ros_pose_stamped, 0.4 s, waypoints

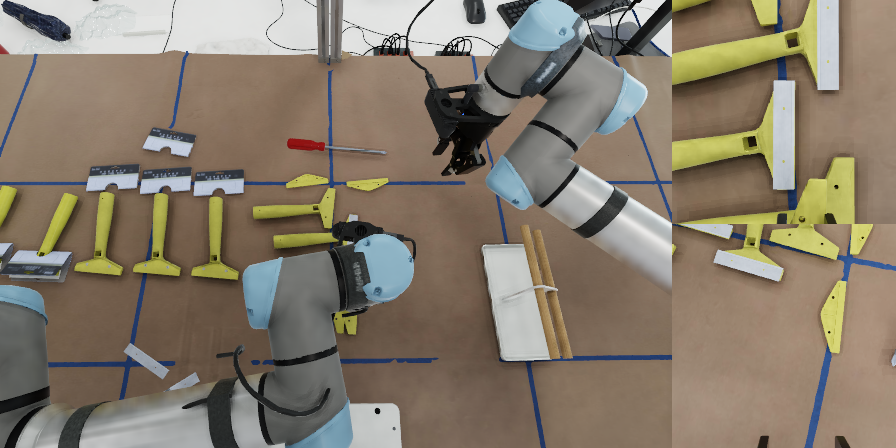R 577 -232 132, -8 18 -98, 97 22 -4, 48. L 315 -17 72, 7 11 -99, -11 -99 -12, 27. Camera 188 6 779, 36 -2 -93, -2 -100 2
right_pose: {position: {x: 0.5773, y: -0.2325, z: 0.1317}, orientation: {x: -0.622, y: -0.777, z: -0.046, w: 0.086}}
right_gripper: {position: 0.0483}
left_pose: {position: {x: 0.3152, y: -0.0173, z: 0.0715}, orientation: {x: -0.996, y: 0.058, z: -0.031, w: 0.059}}
left_gripper: {position: 0.0266}

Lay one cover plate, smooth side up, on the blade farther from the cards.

right_pose: {position: {x: 0.5967, y: -0.2563, z: 0.1103}, orientation: {x: -0.675, y: -0.738, z: 0.001, w: 0.000}}
right_gripper: {position: 0.0477}
left_pose: {position: {x: 0.3143, y: -0.0184, z: 0.0696}, orientation: {x: -0.995, y: 0.064, z: -0.026, w: 0.067}}
left_gripper: {position: 0.0002}
